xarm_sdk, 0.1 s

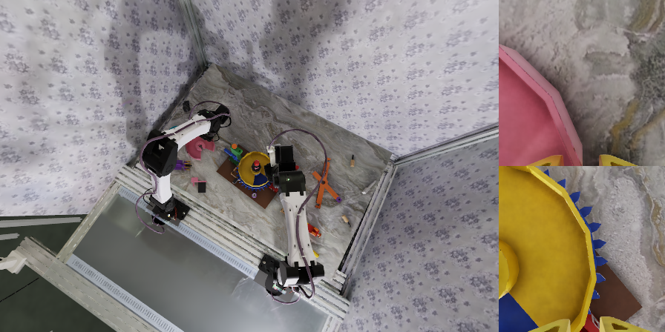R 366 -49 181, 28 25 -93, 68 -74 1, 12. L 394 336 21, 2 40 -91, 100 -4 1, 14. Camera 168 -44 942, 20 11 -97, 50 -87 0
right.set_servo_cartesian([365.6, -48.9, 180.7, 179.2, -22.1, 43.0])
right.set_gripper_position(108)
left.set_servo_cartesian([393.8, 336.4, 21.1, 179.6, -23.8, 88.0])
left.set_gripper_position(131)

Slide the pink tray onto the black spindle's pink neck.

right.set_servo_cartesian([365.5, -49.0, 180.7, 179.2, -22.1, 43.0])
right.set_gripper_position(106)
left.set_servo_cartesian([393.5, 335.5, 25.1, 179.6, -23.8, 88.0])
left.set_gripper_position(0)
